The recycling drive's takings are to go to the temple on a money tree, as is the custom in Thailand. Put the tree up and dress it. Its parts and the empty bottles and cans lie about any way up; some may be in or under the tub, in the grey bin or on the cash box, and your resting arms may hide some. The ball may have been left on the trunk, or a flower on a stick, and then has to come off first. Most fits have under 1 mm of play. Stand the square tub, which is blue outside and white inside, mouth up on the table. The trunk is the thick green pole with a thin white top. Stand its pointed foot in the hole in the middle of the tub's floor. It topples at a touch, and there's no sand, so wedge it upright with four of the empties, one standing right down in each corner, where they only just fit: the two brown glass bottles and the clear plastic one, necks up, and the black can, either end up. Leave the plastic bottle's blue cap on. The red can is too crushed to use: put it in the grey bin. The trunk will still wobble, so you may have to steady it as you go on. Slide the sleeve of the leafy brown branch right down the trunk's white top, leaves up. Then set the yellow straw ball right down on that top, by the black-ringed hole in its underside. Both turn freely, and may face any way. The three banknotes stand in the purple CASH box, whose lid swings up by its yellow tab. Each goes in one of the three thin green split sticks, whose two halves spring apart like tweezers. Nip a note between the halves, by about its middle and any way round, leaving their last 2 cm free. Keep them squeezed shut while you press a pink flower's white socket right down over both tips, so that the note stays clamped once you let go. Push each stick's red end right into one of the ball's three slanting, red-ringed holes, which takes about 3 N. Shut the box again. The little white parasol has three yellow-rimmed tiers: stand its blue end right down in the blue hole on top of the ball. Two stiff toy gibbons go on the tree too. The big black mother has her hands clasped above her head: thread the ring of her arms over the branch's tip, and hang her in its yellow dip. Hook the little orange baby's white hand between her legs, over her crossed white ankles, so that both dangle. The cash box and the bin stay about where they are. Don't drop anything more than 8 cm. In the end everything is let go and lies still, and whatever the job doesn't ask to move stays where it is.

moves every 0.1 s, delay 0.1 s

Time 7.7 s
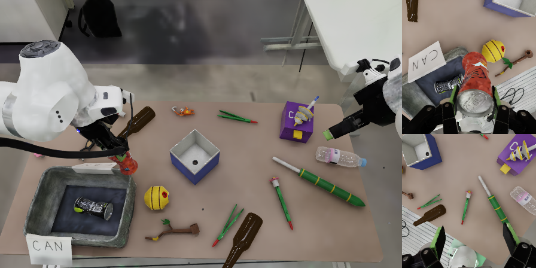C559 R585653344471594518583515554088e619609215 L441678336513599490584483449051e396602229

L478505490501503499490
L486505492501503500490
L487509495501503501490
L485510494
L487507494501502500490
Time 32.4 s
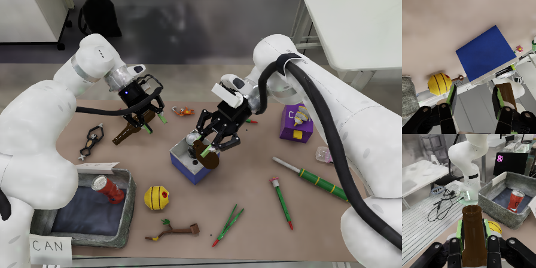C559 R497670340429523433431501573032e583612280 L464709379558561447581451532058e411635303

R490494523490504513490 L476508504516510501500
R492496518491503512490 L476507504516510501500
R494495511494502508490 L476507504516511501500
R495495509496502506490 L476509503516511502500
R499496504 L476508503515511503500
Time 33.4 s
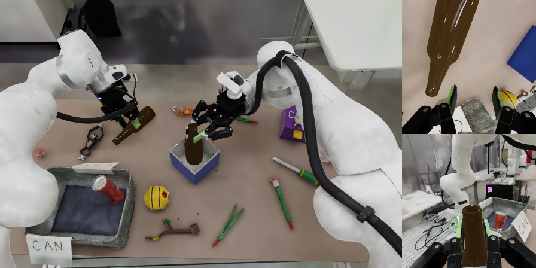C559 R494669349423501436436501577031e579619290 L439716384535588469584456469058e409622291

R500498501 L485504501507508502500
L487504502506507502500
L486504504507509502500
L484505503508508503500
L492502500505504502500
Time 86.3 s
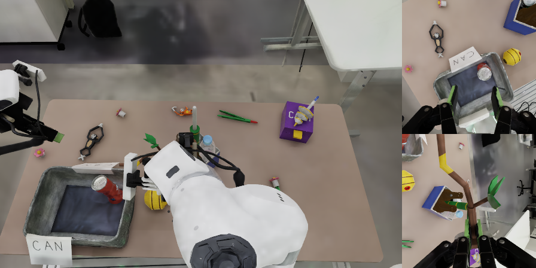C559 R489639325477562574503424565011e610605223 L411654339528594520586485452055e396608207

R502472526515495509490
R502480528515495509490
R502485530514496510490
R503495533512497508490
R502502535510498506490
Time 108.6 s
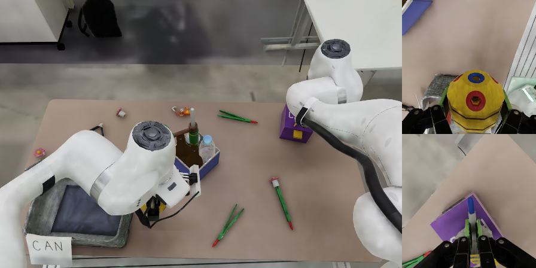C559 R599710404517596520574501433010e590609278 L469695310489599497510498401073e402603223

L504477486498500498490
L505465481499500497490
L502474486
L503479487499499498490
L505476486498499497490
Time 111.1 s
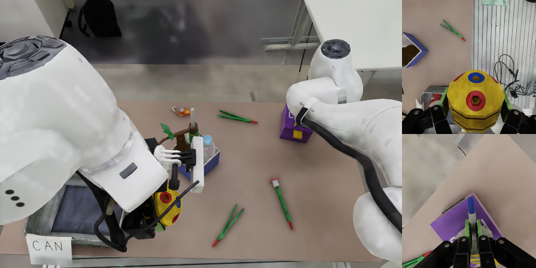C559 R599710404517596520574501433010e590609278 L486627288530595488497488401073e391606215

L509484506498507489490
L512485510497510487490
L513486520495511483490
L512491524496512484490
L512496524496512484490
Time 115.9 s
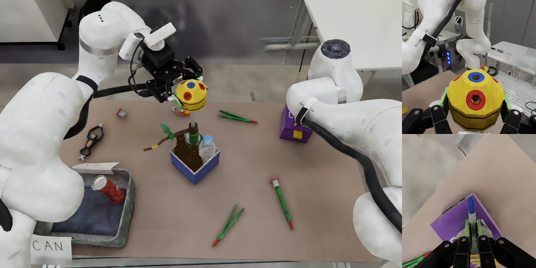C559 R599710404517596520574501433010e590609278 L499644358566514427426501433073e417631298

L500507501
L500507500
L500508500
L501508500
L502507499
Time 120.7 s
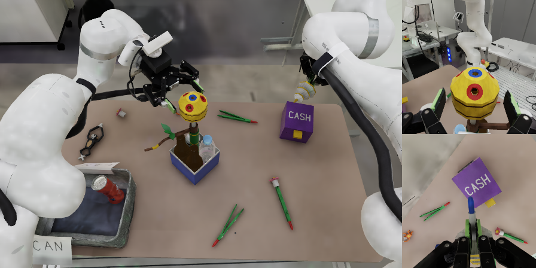C559 R586673398497600501572503431010e592609278 L495651362566516427426500433088e416635302

R485476494494500507491 L490489514
R481463492493500508491 L482485521
R490473496496500504491 L487492514
R488478495495500505491 L495494503499500503500
R482476492494500507491 L500491496500499505500
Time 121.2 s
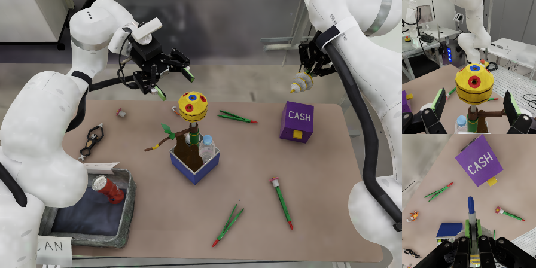C559 R579664395487599491572503430010e590612284 L490647368566516427426499433088e413641307

R477465490492500509491 L495488497501498506500
R488474493496500505491 L494494500500498504500
R486480494495500506491 L493494499499497506500
R480478491493500507491 L491489496499496510500
R473469488492500509491 L487481494501495512500
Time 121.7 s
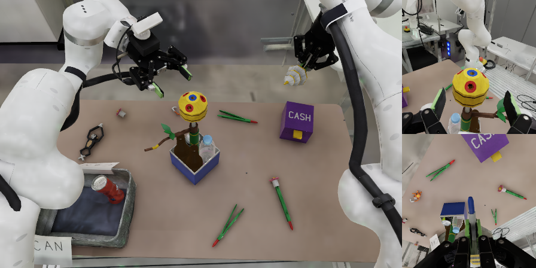C559 R568652391473594479571505429010e590617292 L487641367567524430430489429088e413637304

R487478494496500504491 L492488496501497507500
R484481492495500506491 L493494498500496506500
R478479488493500508491 L491494498499495509500
R472474487492500509491 L485485494500494511500
R473476488492500508491 L484484493500494512500
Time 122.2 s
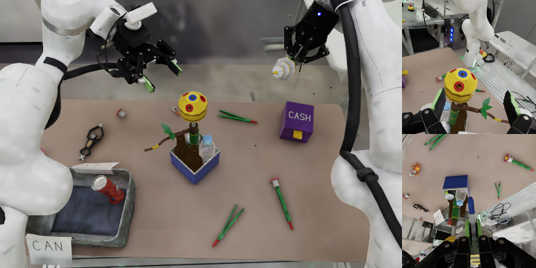C559 R557643387461586468569505428010e593625302 L481634364568536436439478423088e411629298

R470477486491500509491 L485491494499494511500
R473480487492500509491 L486492496500494510500
R474481486492500508491 L484489494500493510500
R469481484492500508491 L482490493500492511500
R471484485492499508491 L484493494500493510500
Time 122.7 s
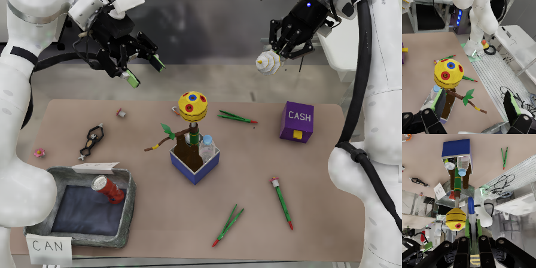C559 R542634380447572455568505427010e596634310 L472628361567548444455467417088e408620289

R473487487492500509491 L484494493500492510500
R471485485491500510491 L482495494500491511500
R472486485492500508491 L483496493501493509500
R472488486492500508491 L482495492500492509500
R472490487491500510491 L481498494499490510500
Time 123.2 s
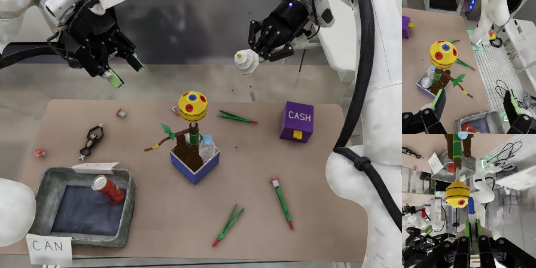C559 R527630375437555445567503426010e592629306 L463625358565559453474459412088e405613279

R475489486492500509491 L483499494500492508500
R474490486492500509491 L481498492501492509500
R472489485491500510491 L480501493500489511500
R478492488492500509491 L483501494501492508500
R477495488492499509491 L480500491501491507500
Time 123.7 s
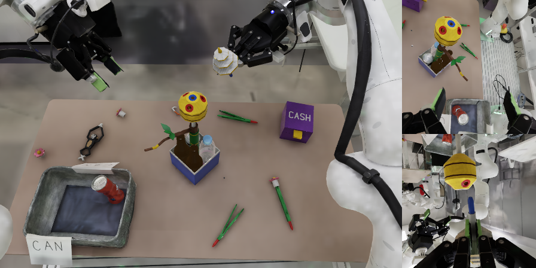C559 R514627369430535438567502425010e590625301 L453624354562569463494457410088e403608269

R474490486490499511491 L477505493500488510500
R480492489492500508491 L484504494501492507500
R480496489493500508491 L484502491501491507500
R481491487492500511491 L479509495500487509500
R476493487489499513491 L471512491502485511500
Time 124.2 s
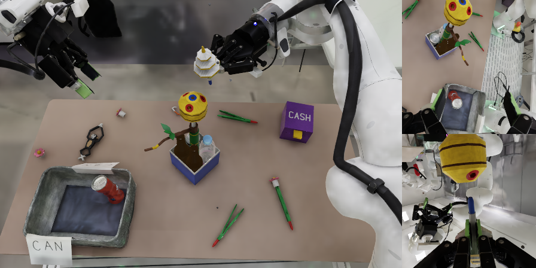C559 R502624363426509434567500425010e587623298 L441627351556579475520458411088e398604255

R478498490490499511491 L472509486502485510500
R489493493494500507491e503497498 L474515489502484510500
R495492494497500505491e505496497 L476518492502484509500
R499494495 L476519492503484508500
R500496496 L476519491504484508500
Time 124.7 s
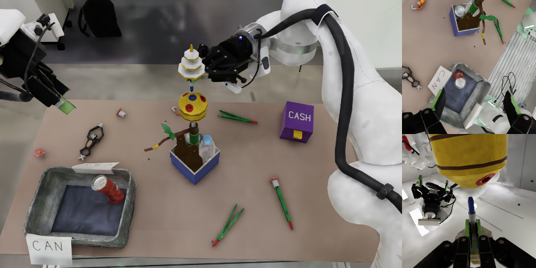C559 R495625361426492433567499426010e587622297 L427633345547588493551466421088e391602235

R501496498 L477523492504483508500
R501495498 L478525492504483508500
R501495498 L481525494504484506500
R501496498 L485522495503487505500
R501497498 L488518496503489504500
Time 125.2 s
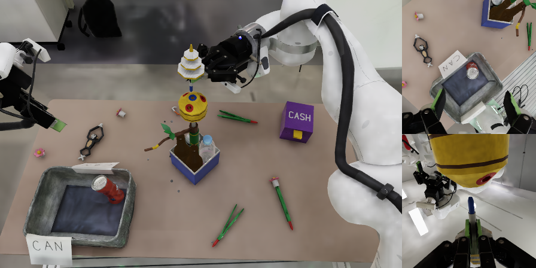C559 R495624360426492433567500426010e587622297 L416645341536593510575478438088e389605218

R501499498 L494509499502494503500
L496507499502496502500
L495508499501495502500
L493511499502494502500
L496508498502495502500
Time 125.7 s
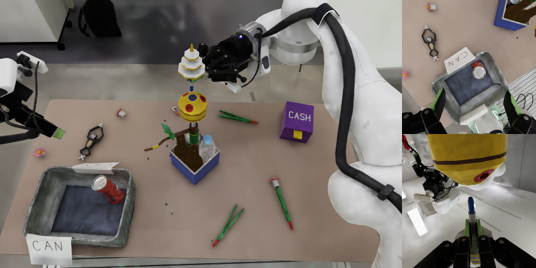C559 R495624360426492433567500426010e587621297 L413650340531594516582482446088e390607212

L496505499501496502500
L496505500501497502500
L496505501502497501500
L496506499502496501500
L498504499501497501500
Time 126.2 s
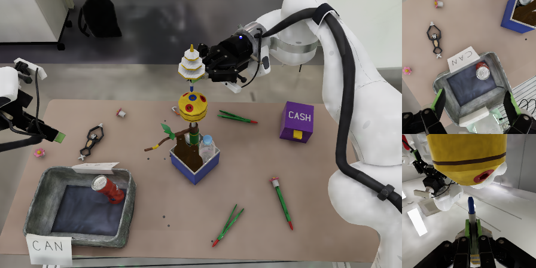C559 R495624360426492433567500426010e587621297 L411653339529594519585484450088e390608209

hold
L500499502
L499499502
L499499502
hold
hold
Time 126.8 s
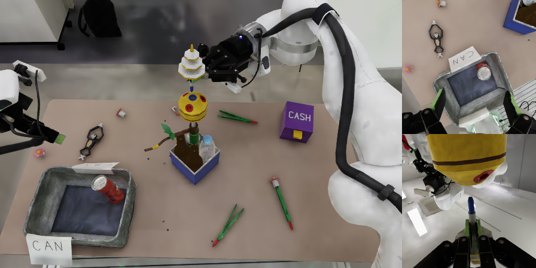C559 R495624360426492433567500426010e587621296 L411654339528594520586485452088e390608207

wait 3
R500506499500500499491
R500510499501500498491
R500511498
R500507499
R500507500
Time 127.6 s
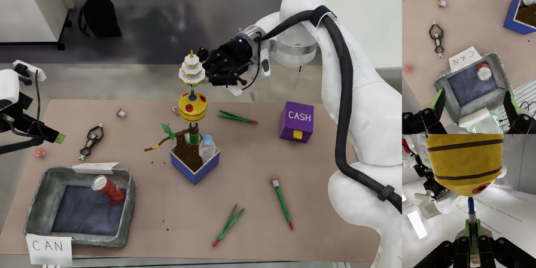C559 R495628359426494433568499426010e587621296 L411654339528594520586485452088e391608208

R500506501
R499506501
R499507501
R499506501
R499503501
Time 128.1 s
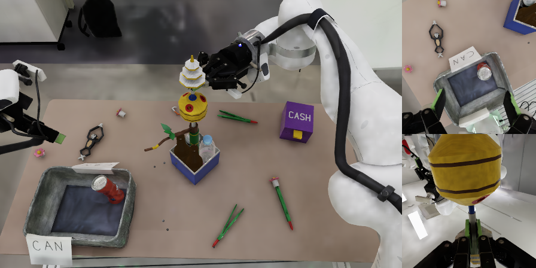C559 R495631359426494433567499426010e587621296 L411654339528594520586485452088e391608208

hold
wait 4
R500505500501500499491
R500508500501500498491
R500508500
R500506500
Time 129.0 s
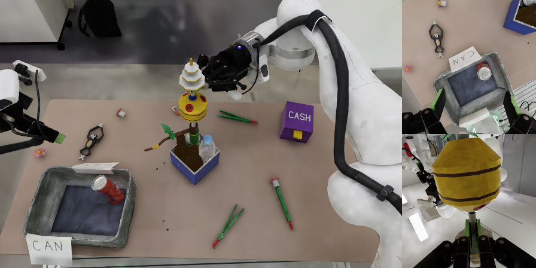C559 R495633359426496433567499426010e587621296 L411654339528594520586485452088e391608208

R500507500501500499491
R500507499
R500506499
R500506500
R500506500
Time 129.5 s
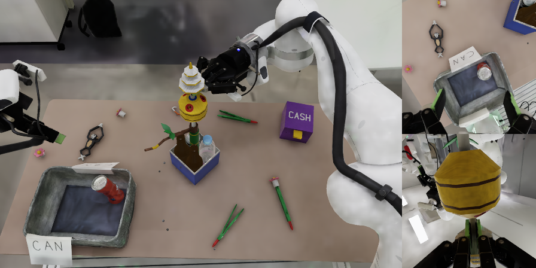C559 R495635359426497433567499426010e586621297 L411654339528594520586485452088e391608208

R501506500
R501506500
R501506500
R500506500
R500506500
R500506500
R500506500
R500506499
R500506499
R500506500
R501506500
R501506500
R500504500501500500524
R500501500501500500524
R500501500500500499523
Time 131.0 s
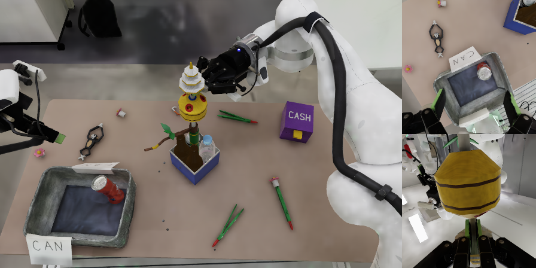C559 R495636359426497433567499426019e586622297 L411654339528594520586485452088e391608208

R500497500500500500514
R500497500500500500506
R500498499
R509499508
R518499516
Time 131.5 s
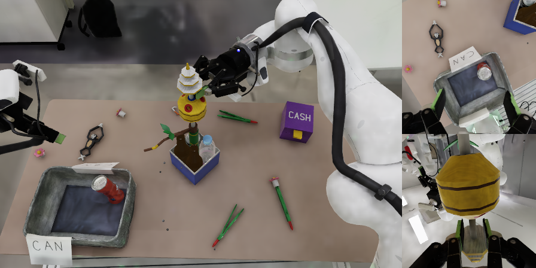C559 R495636360426498433567499426033e587623298 L411654339528594520586485452088e391608208

R528499523
R528499524
R519499517
R513504507503503500500
R512510500505506500500
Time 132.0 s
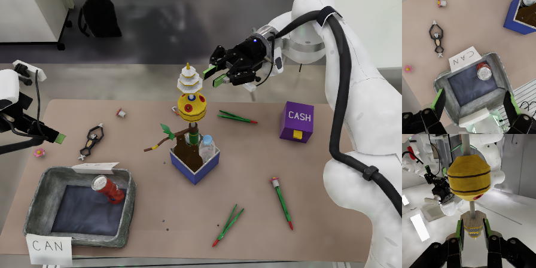C559 R507637370425498434566500425033e590626302 L411654339528594520586485452088e391608208

R520518496509511499500
R525522497511513499500
R516516497507509499500
R514515496507508499500
R517521500511510498500
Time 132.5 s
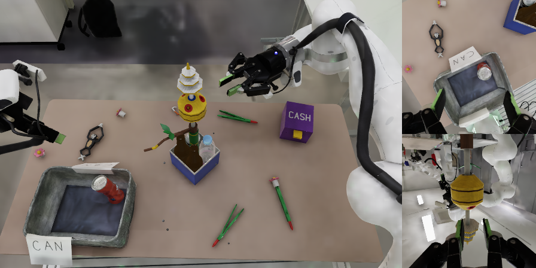C559 R516646370415509448552511416033e594616291 L411654339528594520586485452088e391608208

R518517498508509498500
R519513495508508499500
R517521500511510498500
R516519499507508498500
R518513495507508498500
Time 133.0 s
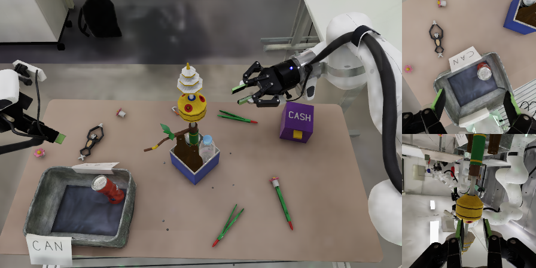C559 R526656370408519465539524411033e598610281 L411654339528594520586485452088e391608208

R519518500511509496500
R516518498509508497500
R516515495508508498500
R519520501511510496500
R517517499508508497500
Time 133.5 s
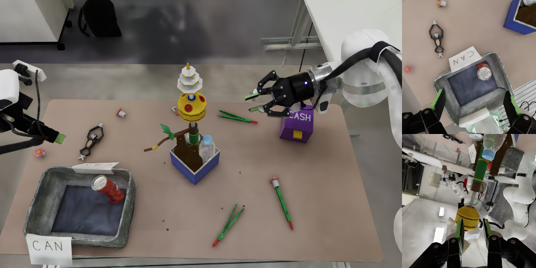C559 R535664371406528483527537411033e602605270 L411654339528594520586485452088e391608208

R517514495508507497500
R519519502511508495500
R516518499508507496500
R517515495508507497500
R521517501511509494500
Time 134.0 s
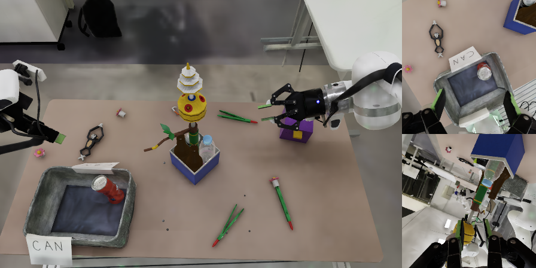C559 R545674371407537502518551416033e606602259 L411654339528594520586485452088e391608208

R516516499508508496500
R516515496508507496500
R520519502511508494500
R516517499508507495500
R515514496508507496500
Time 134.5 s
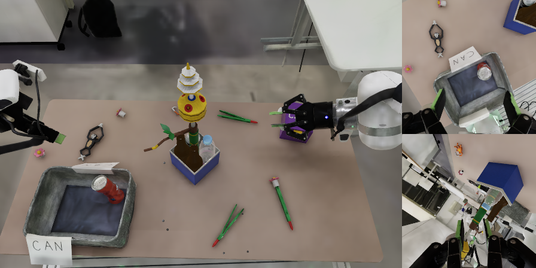C559 R556684370413543522512563423033e608602250 L411654339528594520586485452088e391608208

R521518502510508493500
R517516500507507495500
R515515497507506495500
R520517501510508492500
R516516499508507494500
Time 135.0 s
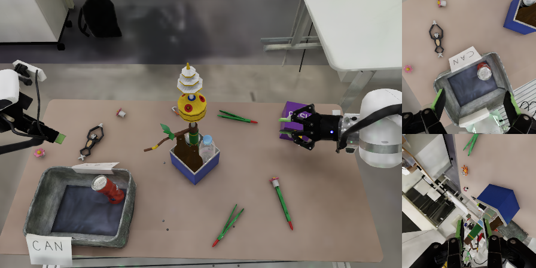C559 R566693372423549540511573433033e609602244 L411654339528594520586485452088e391608208

R516516497508507494500
R522517502510508491500
R517516499507507494500
R515515498507506494500
R522517502509508490500
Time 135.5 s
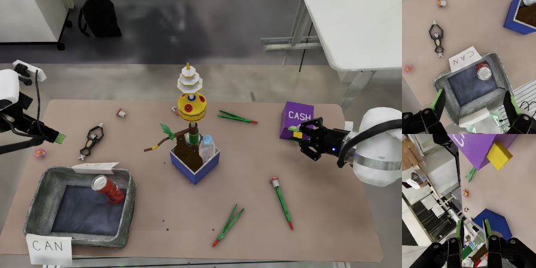C559 R575701371434551555513580442033e610602241 L411654339528594520586485452088e391608208

R516516500506507493500
R513515498506506495500
R517513502507506493500
R519517501507507493500
R508509500504503496500
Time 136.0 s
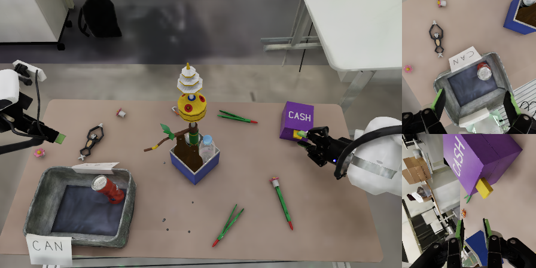C559 R585710371448551569518585451033e609602242 L411654339528594520586485452088e391608208

R507505502503503496500
R507506501503503496500
R509508501503504496500
R508507500502503497500
R505504501502502498500
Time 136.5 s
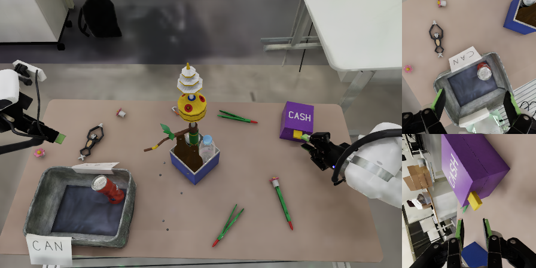C559 R589714371455551574521586454033e608601244 L411654339528594520586485452088e391608208

R505504500502502498500
R506505500502503497500
R505505500502502497500
R503503501
R501501501
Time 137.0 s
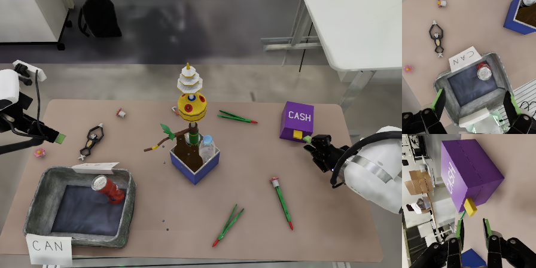C559 R591716371460551576524586455033e607601246 L411654339528594520586485452088e391608208

hold
hold
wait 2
R497504507501501500500
R494508514
R491513519
